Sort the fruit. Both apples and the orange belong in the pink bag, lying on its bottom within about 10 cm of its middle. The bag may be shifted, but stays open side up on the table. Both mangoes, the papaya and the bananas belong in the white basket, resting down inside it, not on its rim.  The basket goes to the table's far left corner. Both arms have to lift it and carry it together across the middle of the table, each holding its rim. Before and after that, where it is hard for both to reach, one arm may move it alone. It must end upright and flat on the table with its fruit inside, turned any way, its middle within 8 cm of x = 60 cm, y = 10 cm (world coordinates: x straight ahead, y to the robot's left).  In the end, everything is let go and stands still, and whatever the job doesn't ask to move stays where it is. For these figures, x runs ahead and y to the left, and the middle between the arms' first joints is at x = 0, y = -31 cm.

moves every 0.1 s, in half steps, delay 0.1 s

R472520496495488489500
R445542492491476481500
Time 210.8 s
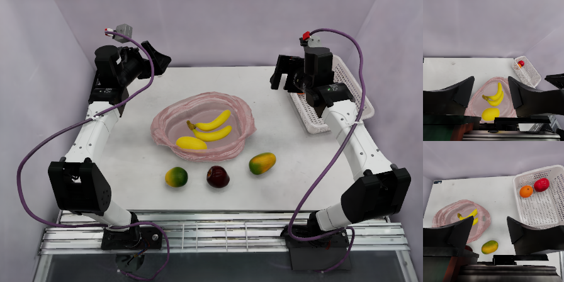C560 R557668408483547586597522508085 L456655421542515589584457467084

R413568488485452464500
R391586483480434451500
R393584483481422445500
R397566484485412446500
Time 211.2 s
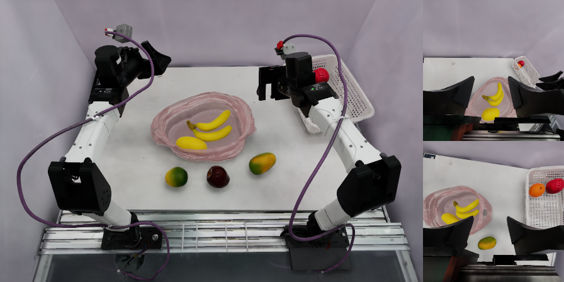C560 R544680406473559576596509527085 L456655421542515589584457467084

R403548485491406450500
R405542483492402455500
R406548477494398459500
R405554473491394460500
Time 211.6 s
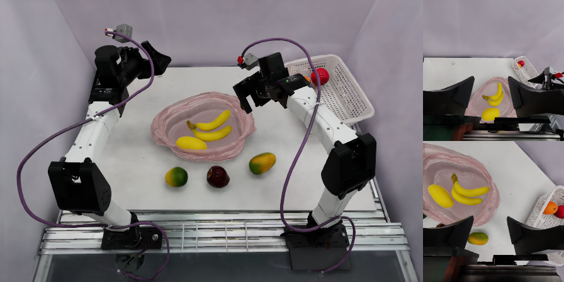C560 R527692405459574553572490569085 L456655421542515589584457467084

R403562471492390467500
R399564470492388471500
R402566466493394477500
R406564465492400483500
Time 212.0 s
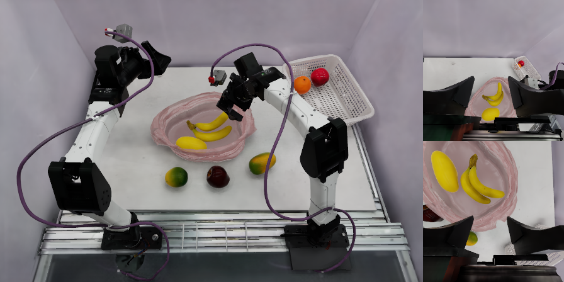C560 R515702404453583530534485593085 L456655421542515589584457467084

R418556465491416489500
R430548468493430495500
R447538471492448499500
R459532474494460501500
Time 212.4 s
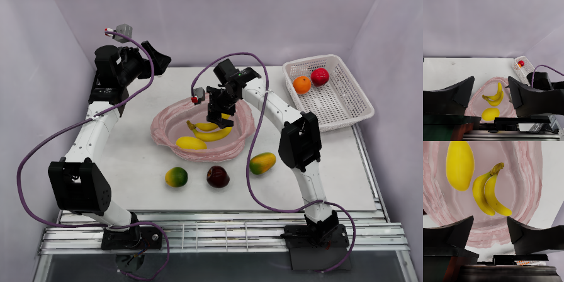C560 R502713401452587509496488599085 L456655421542515589584457467084

R472514480495472503500
R480500485497482506500
R486490486497488506500
R487488488497492506500
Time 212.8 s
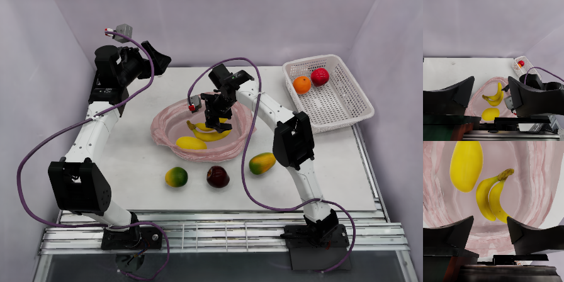C560 R500717400452588502484489598085 L456655421542515589584457467084

R487488488497492506500
R487488488495494505500
R489488490495494505500
R491492491497496504500
